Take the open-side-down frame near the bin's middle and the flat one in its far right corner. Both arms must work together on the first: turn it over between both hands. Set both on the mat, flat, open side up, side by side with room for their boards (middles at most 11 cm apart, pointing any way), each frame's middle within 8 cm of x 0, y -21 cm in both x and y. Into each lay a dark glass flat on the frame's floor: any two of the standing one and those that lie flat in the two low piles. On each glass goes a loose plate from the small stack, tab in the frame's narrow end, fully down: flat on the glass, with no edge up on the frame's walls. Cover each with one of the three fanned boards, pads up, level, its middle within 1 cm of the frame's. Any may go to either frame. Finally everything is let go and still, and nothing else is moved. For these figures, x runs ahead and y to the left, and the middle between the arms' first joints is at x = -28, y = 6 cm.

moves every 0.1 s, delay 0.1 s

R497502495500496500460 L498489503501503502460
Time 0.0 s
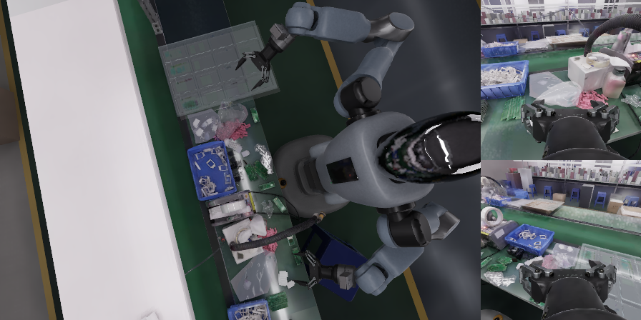C582 R503739362435559453440498580103e640709394 L553775173417556499499501600104e689742226

R494504489501493499460 L496478506501507504460
R490509481502487499460e473473523 L492460508502512508460e509488466
R487512474502482499472e462467528 L489446511503515511471e508487457
R483518469503477497484 L491443512502517511483
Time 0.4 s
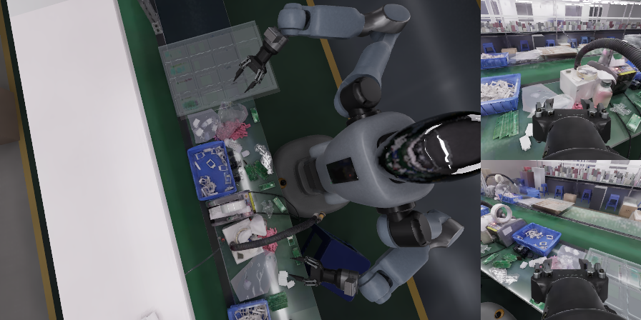C582 R499741356442560445429497571057e632704400 L550762177413547512512497599059e690741217

R480518463504473497492 L489438513503518512492
R478518462504472497500 L487435512503518513500
R478519463504473497500 L487436513503518513500e487492446
R477520465504473497500 L484442523503519512500e485486442
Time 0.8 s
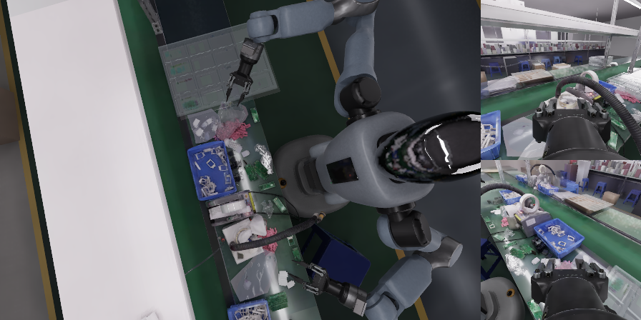C582 R492747339469564430407496538045e603694410 L545735184413530538539497592047e686740198

R478519465504473497500 L482451532501520510500
R478519467504473497500 L479465546495520501500
R479519468504472498500 L477478555488519493500
R478522467510476501500 L477488565486519492500e458439419
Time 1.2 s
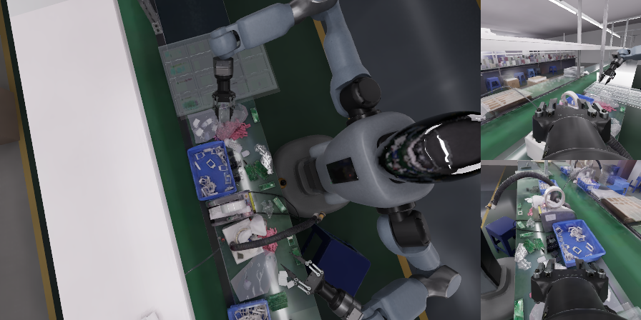C582 R484753325497568427400498502045e571686409 L539719196422523558560500580047e677735177

R476524464515480504500 L478495566487518492500e451421424
R479524460517482508500 L480504566487517490500
R481526461519483510500 L480504564487517491500
R484525463520483510500 L481506562487517492500
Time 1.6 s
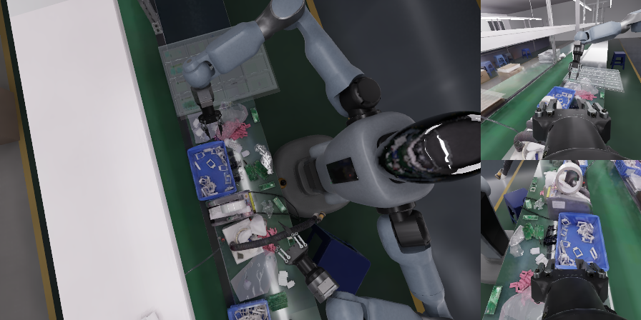C582 R474764309514584447406495467045e539678392 L528715227446546571581505558047e651699145

R484523462520483511500 L481509557487515491500
R486523468518485510500 L483512550489513492500
R489524473516486509500 L485511545490512493500
R491524481514488508500 L488509536492510494500
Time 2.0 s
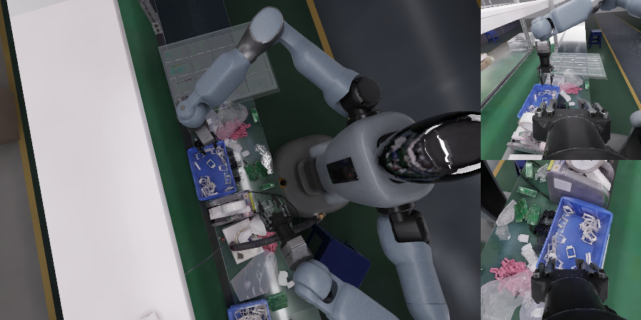C582 R468774295510596476417494444045e522674374 L521718251468563571592503539047e618655143

R494524485513490506500 L489507530494508496500
R496522490511492505500 L491505521496505497500
R497520492509493504500 L494503516497504498500
R498515496506495503500 L496502508
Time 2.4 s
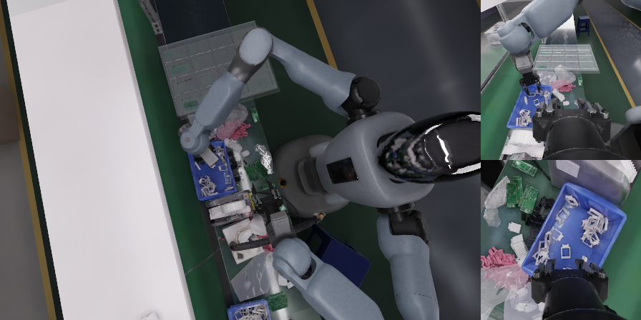C582 R465782289503600494426498432045e514673360 L518721262479570568596500529047e599642152

R499511497504496503500 L499501503
R499507499503498502500 Le500493505
R502504498e498497493 Le500492505
R501502499
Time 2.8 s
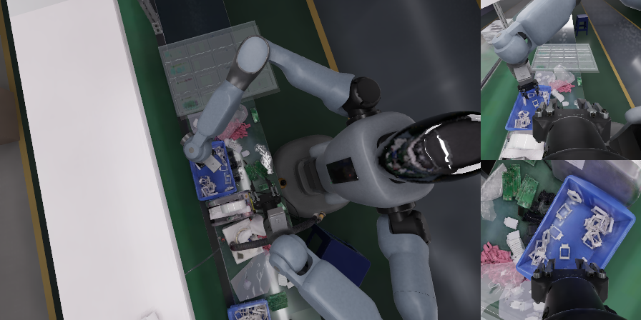C582 R464786288500600499430500429045e512673355 L517721264480571568596500528047e596640154

hold
hold
hold
hold
hold
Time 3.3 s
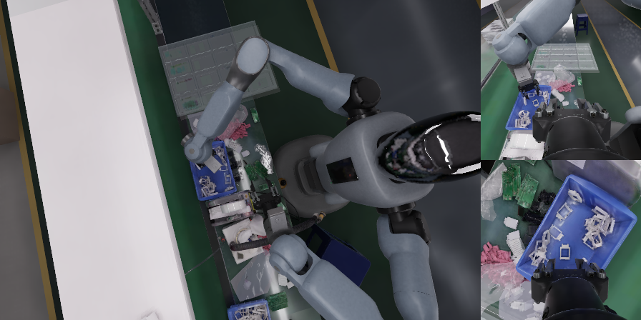C582 R464787288500600500430500429045e512673354 L517721263480571568596500528047e596639154

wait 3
R498508501500502500492
R497517502500504500492
R499522504500503499494
R501521503
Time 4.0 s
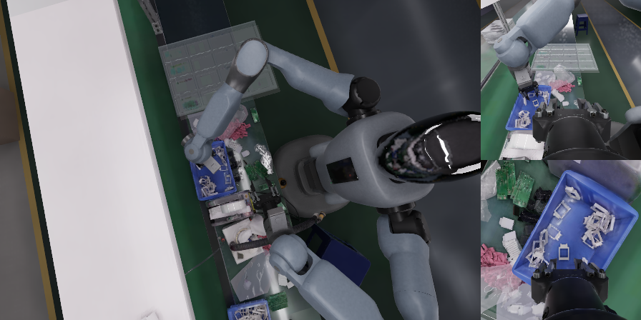C582 R464790288500600499428499431038e511674353 L517721263480571568596500528047e596639155

R500516501
R501512501
R500509501
R500508501
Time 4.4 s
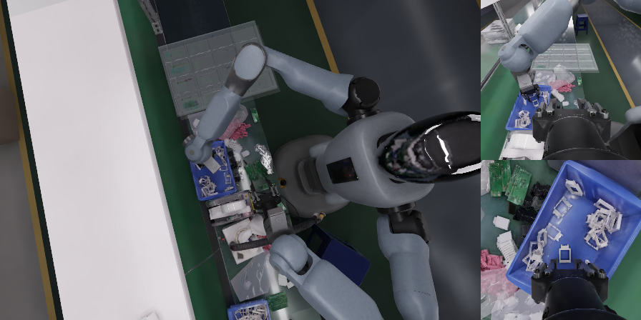C582 R464796288500600499427500432038e511677352 L517721264480571568596500528047e596639155

R500505501
R500502501
hold
hold
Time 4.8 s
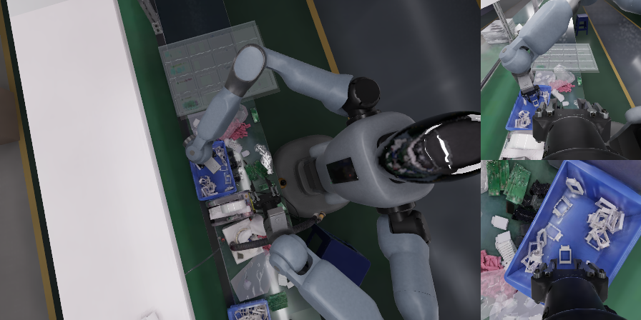C582 R464798288500600499427500432038e510678352 L517721264480571568596500528047e596639155

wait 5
R500500500500500500483
R500500500500500500483
R500500500500500500488
R500500500500500500494
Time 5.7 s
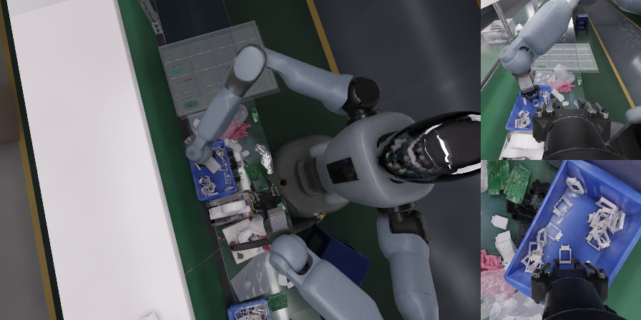C582 R464798288500600499427500432027e510678352 L517721264480571568596500528047e596639155

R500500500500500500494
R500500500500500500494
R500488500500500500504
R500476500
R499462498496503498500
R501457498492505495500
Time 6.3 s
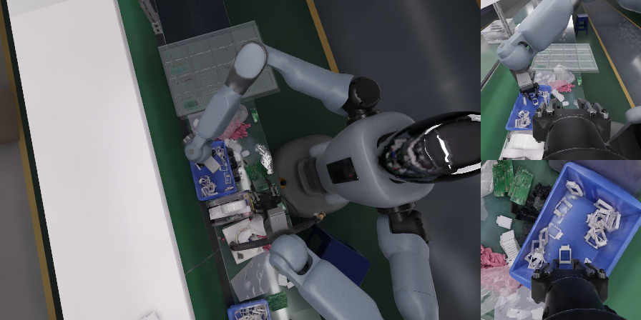C582 R464792288501600499427500432026e512676355 L517721264480571568596500528047e596639155

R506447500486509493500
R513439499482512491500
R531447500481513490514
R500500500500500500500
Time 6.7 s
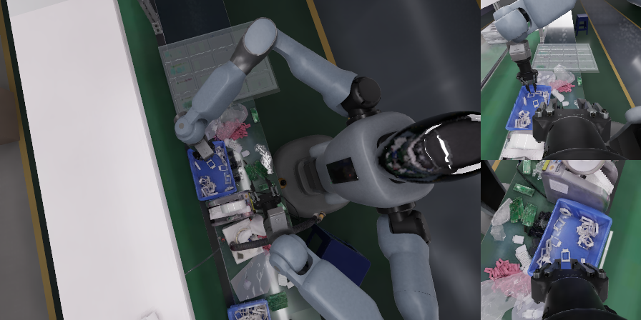C582 R467773288510598481419497442021e517671366 L517721264480571568596500528047e596639155

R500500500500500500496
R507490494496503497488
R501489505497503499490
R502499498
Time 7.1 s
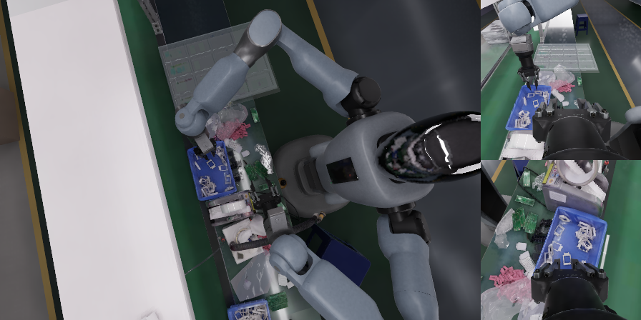C582 R469768288511596474416495446022e521671371 L517721264480571568596500528047e596639155

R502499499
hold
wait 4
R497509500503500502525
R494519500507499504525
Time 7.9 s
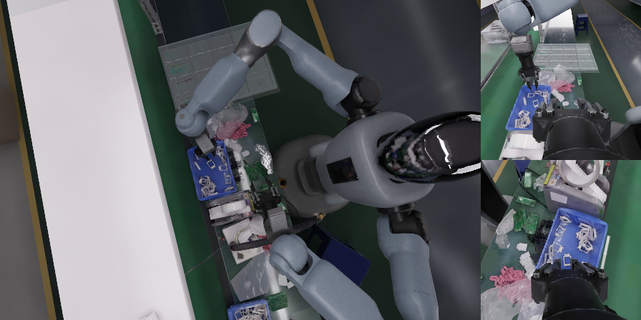C582 R470768288511596474416495446024e520671370 L517721264480571568596500528047e596639155

R494531499511496505517
R492537500513496506500
R492534501512497506500
R493528501510497505500
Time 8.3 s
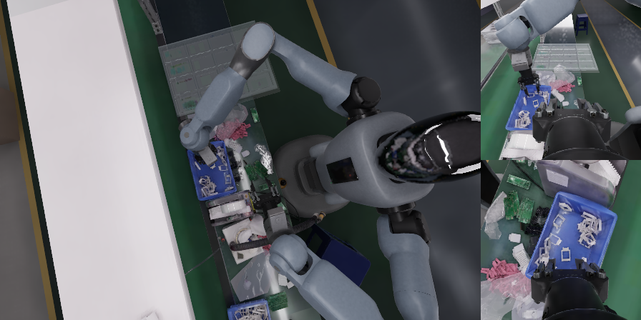C582 R467780288504599489419497442045e515672362 L517721264480571568596500528047e596639155

R494520501507498503500
R495515501505499502500
R495509502503500502500
R498505501
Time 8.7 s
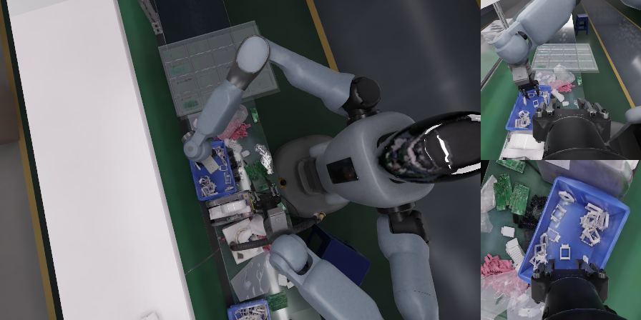C582 R465787288501600498420500440045e512673355 L517721264480571568596500528047e596639155

R499503501
R499502501
R499502501
R499502501
R499502501
hold
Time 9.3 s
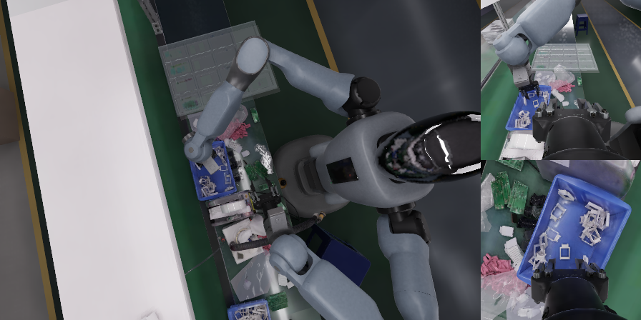C582 R465787288500600499420500440045e512674355 L517721264480571568596500528047e596639155

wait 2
R500508500500500500493
R499516500500500500493
R500519501501500500495
R500517501
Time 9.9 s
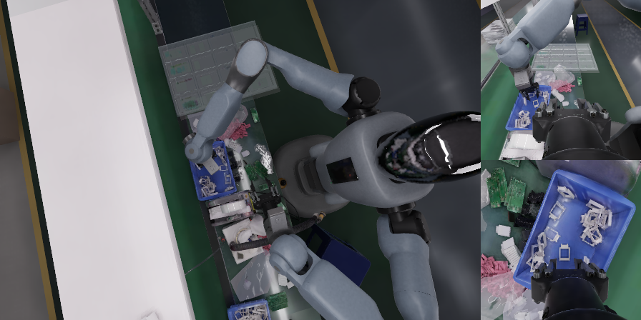C582 R464792288500600499420499440039e511675354 L517721264480571568596500528047e596639155

R500513500
R500510501
R500507501
R500505500
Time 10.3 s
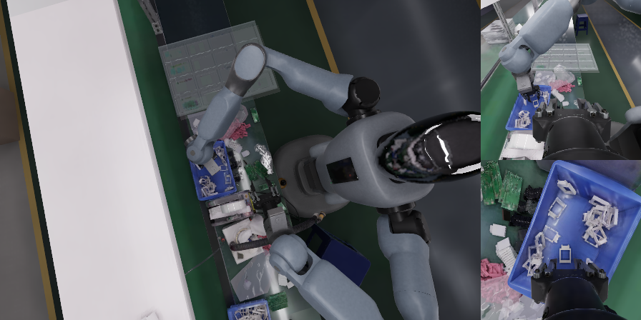C582 R464796288500600500420500440038e511678352 L517721264480571568596500528047e596639155

R500503500
hold
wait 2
R500500500500500500492
R500501500500500500492
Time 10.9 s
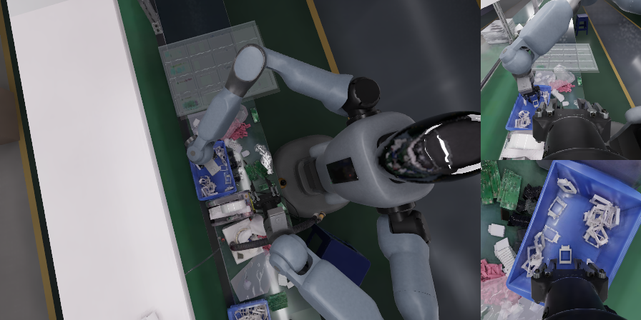C582 R464798288500600500420500440037e510678352 L517721264480571568596500528047e596639155

R500501500500500500495
hold
hold
hold
R500500500500500500489
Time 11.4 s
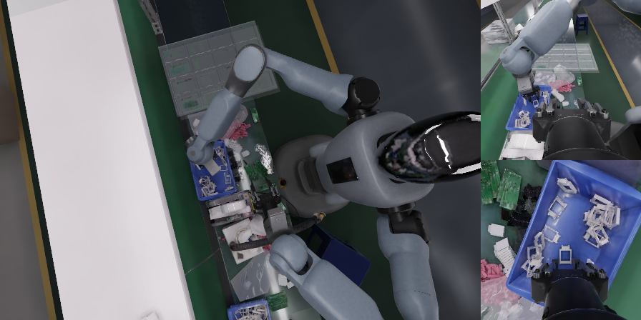C582 R464798288500600500420500440031e510679352 L517721264480571568596500528047e596639155

R500500500500500500489
R500500500500500500493
R500500500500500500495
R500500500500500500495
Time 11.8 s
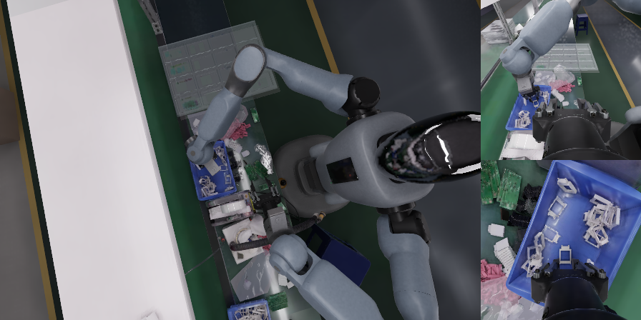C582 R464798288500600500420500440026e511678352 L517721264480571568596500528047e596639155

R500500500500500500495
R500489500500500500505
R500477500
R500464499495503498500
R501457498491505495500
R506447500486507493500
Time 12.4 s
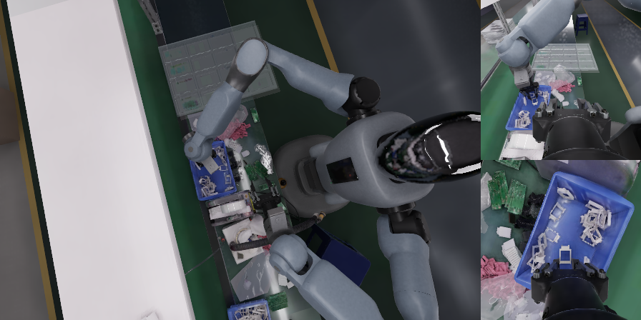C582 R465788288502600496419499442026e513675357 L517721264480571568596500528047e596639155

R512439498482509492500
R528447500481510491500
R544459499480509491500
R558469500481508490500 Le501495504
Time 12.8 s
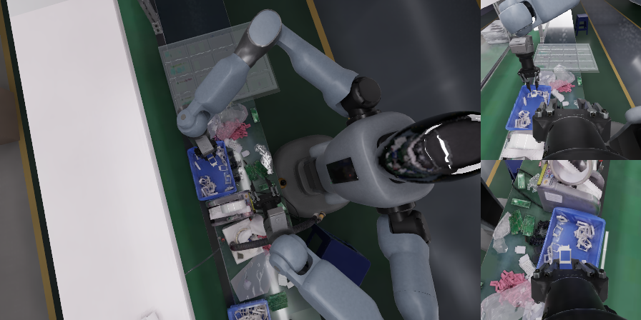C582 R472767288511595470411496454026e523672374 L517721264480571568596500528047e596639155

R561472499481508491500 Le501494504
R558475497483507492500 L498508506
R552478499486506493500 L496515513
R543481498488505494500 L497523518
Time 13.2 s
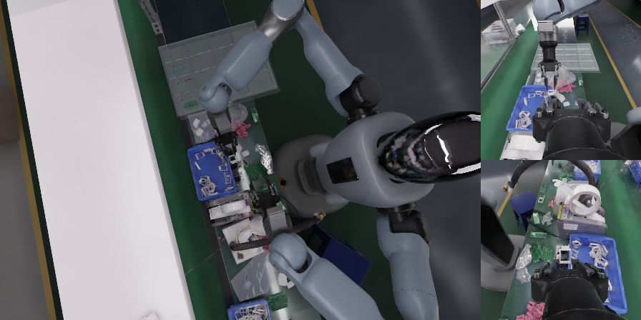C582 R495757288517582446406497466026e541677394 L516723265480571568596501528047e594638156

R537484499489504495500 L496525520
R528488499492503496500 L496526521
R522490499494502497500 L495525521
R513494498497501499500 L494523518
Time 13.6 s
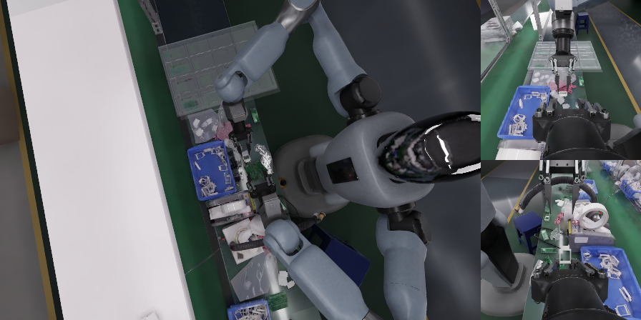C582 R508751288519573434404499472026e554681402 L515733273480571568596500528047e584639160

R507496499498501499500 L495521516
R503497499 L496516512e483510505
R502498500 L497511509e487509503
R502499499 L497506504
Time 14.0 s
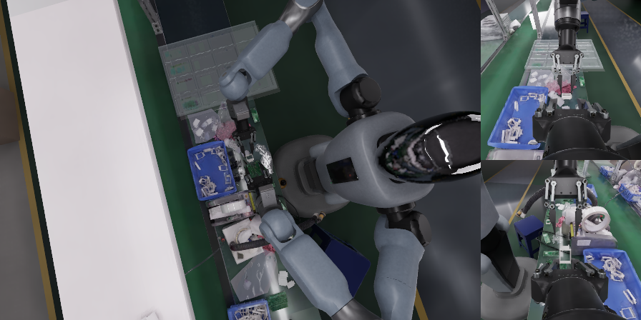C582 R510750288519571432404500473026e557682404 L513740279481571568596500527047e575642164

R501499499 L498503501
L498501500
hold
hold
hold
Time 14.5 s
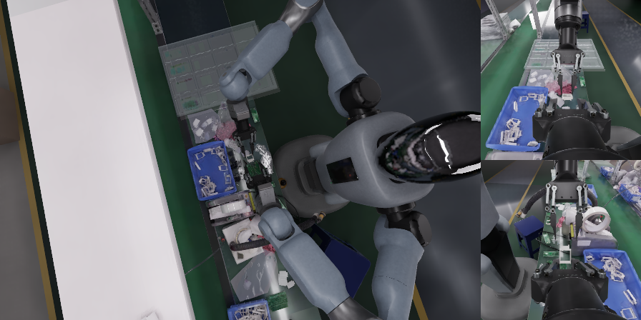C582 R510750288519571432404500473026e557682404 L513741280481571568596500527047e574643164

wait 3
L500505504
L500511509500501500500
L501513510
L499511509
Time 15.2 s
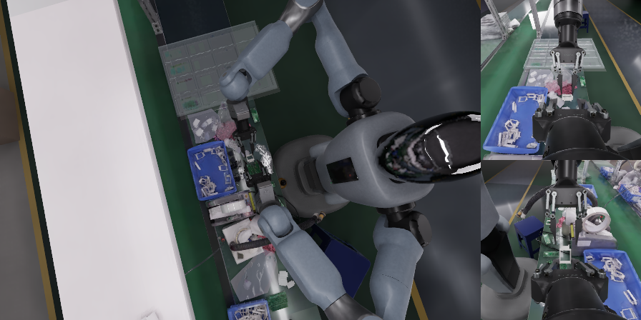C582 R510750287519571432404500473026e557682404 L513744282481571568596500527047e571644166

L498508507
L500506506
L500503503
hold
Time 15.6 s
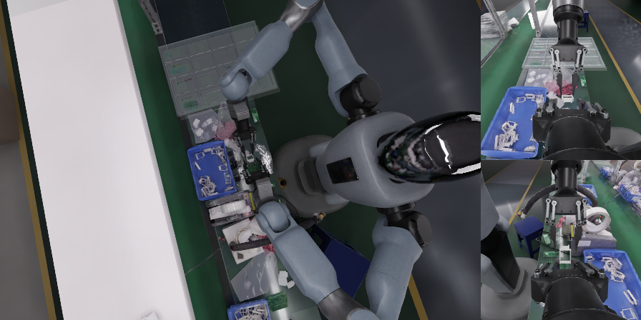C582 R510750287519571432404500473026e557682404 L512747285481571568596500527047e568646168

hold
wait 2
L500500500500500500474
L500500500500500500474
L500500500500500500481
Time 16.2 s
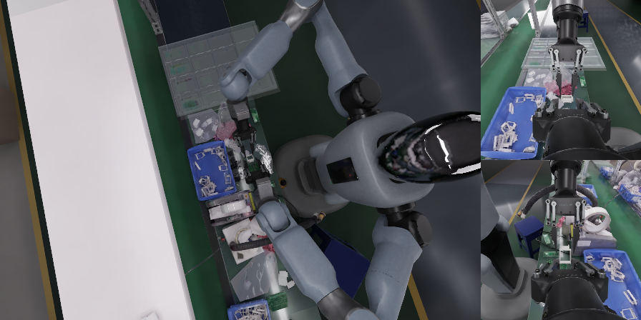C582 R510750287519571432404500473026e557682404 L512747285481571568596500527033e568646168

L500500500500500500494
L500500500500500500494
L500500500500500500494
L500500500500500500504
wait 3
R500500500500500500515
R500500500500500500515
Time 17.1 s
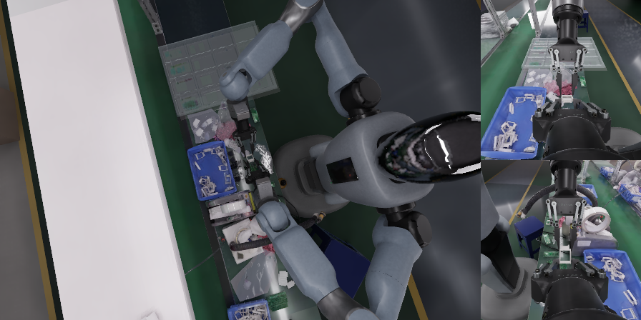C582 R510750287519571432404500473028e557682404 L512747285481571568596500527027e568646168

R500500500500500500512
hold
hold
hold
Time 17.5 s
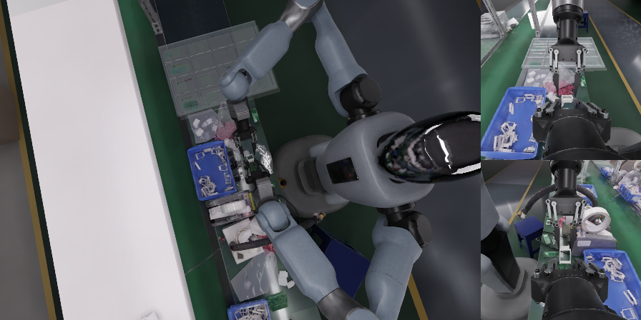C582 R510750287519571432404500473041e557682404 L512747285481571568596500527027e568646168

hold
R498493506
R497487512
R494488511
R495493508
R497497504 L500500500498508508500
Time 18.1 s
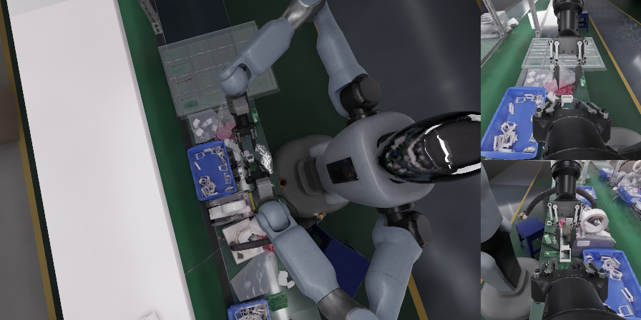C582 R510746291519570432404500473041e559682405 L512747285481571568596500527027e568646168

R498499502 L500500500496517516500
L501499500492528526500
L499499500490536535500
L500499500489539537500
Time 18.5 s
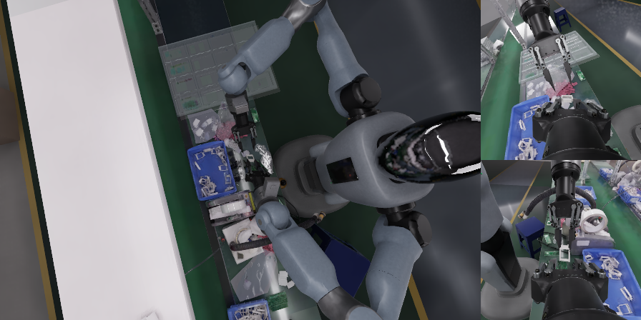C582 R510745291519570432404500473041e560682405 L512747285481571568595531494027e568643170

L500500499489539537500e500494505
L499498500490539537500e500497503
L499498501491538536500
L500500500490538537500
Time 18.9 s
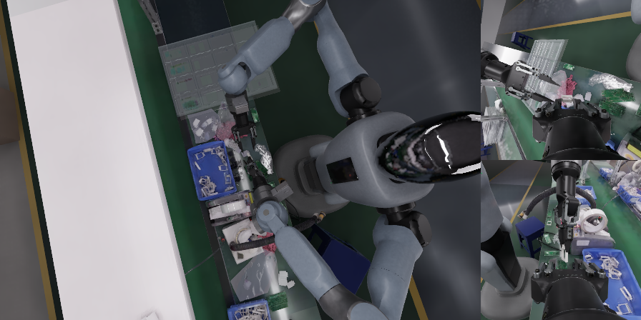C582 R509745291519571432404500473041e560682405 L512747285482571568544568441027e568640173

L500499500489538537500
L502499500489538537500
L502499501490539537500e500503497
L501500501490538535500e500504497
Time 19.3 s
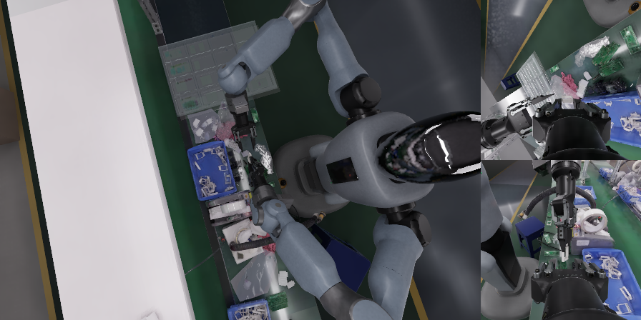C582 R509745291519571432404500473041e560682405 L512747284481571568464559428027e568639174

L500499501491536534500
L499499501492531530500
L501500500492528527500
L501499501494522521500
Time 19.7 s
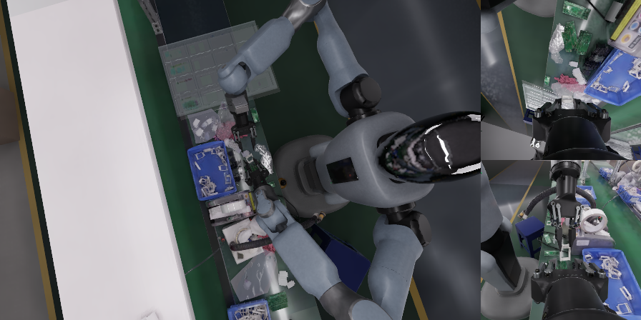C582 R509745291519571432404500473041e560682405 L512747284481571568413519455027e568639174

L501499500496516515500
L501500500498508508500
hold
hold
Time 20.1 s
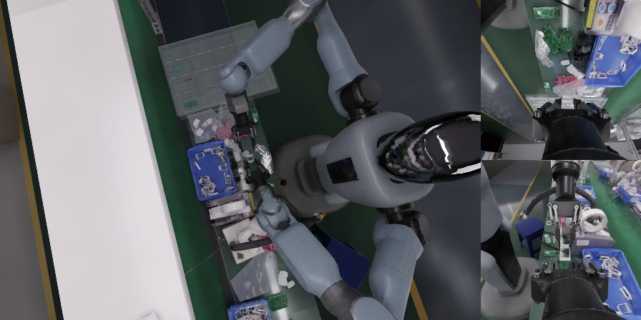C582 R509745291519571432404500473041e560682405 L512747285481571568404501473027e568637176

hold
hold
R501505496
R503511491
R506513489500500499500
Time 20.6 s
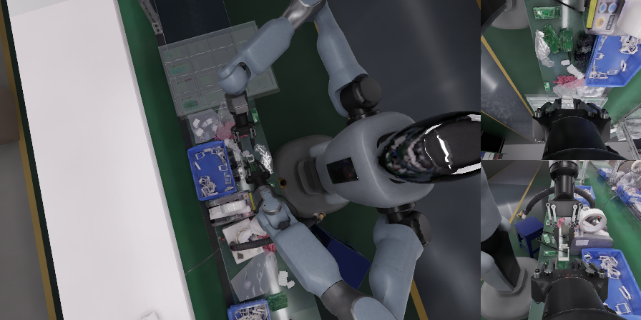C582 R509746291518571432404499474041e559682405 L512747285481571568404500473027e568637176

R506512490
R505508492
R505506493
R503503496
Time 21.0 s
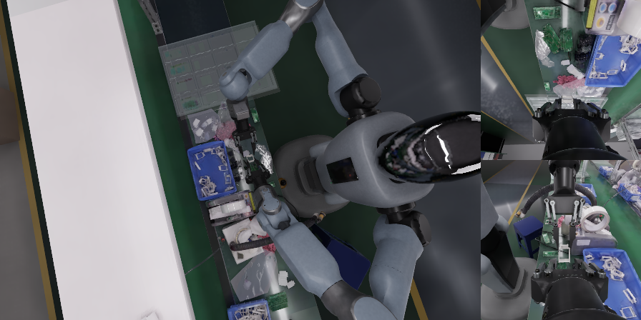C582 R510750288518571432403500474041e557682404 L512747285481571568404500473027e568637176

R503502498
R502501498
R502501498
R502501498
R502501499
R502501499
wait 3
R500500500500500500479
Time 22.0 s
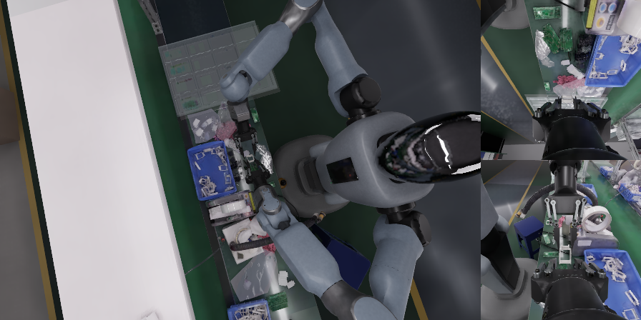C582 R511751287519571432404500474041e557682404 L512747285481571568404500473027e568637176

R500500500500500500479
R500500500500500500486
R500500500500500500495
R500500500500500500495
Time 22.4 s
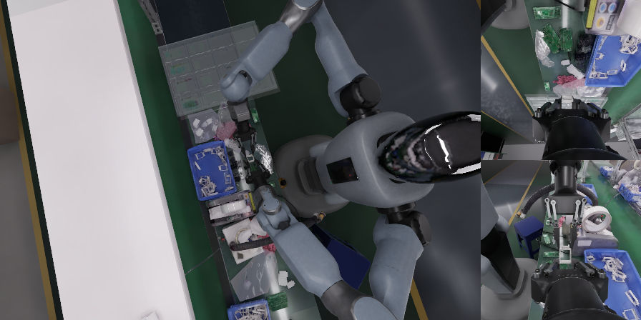C582 R511751287519571432404500474026e557682404 L512747285481571568404500473027e568637176

R500500500500500500495
R500500500500500500505
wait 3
L500500500500500500519
L500500500500500500519
L500500500500500500515
hold
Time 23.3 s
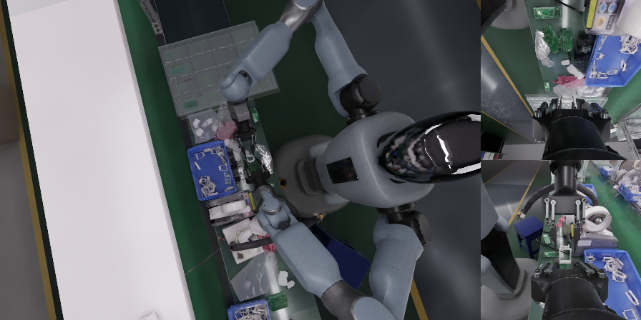C582 R511751287519571432404500474026e557682404 L512747285481571568404500473043e568636176

hold
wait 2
L502492492
L504484484
R501503504501497501500 L506470472
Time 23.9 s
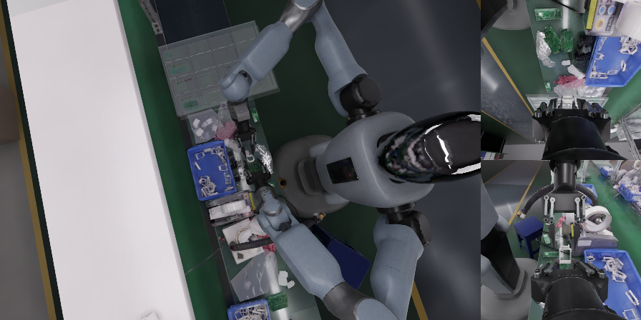C582 R511751287519571432404500474026e557682403 L513745283481571568404500473045e571635174

R502507509502495503500 L509462464
R502514518505491506500 L509457458
R504518524507487507500 L511457455
R505523531509483510500 L511460454
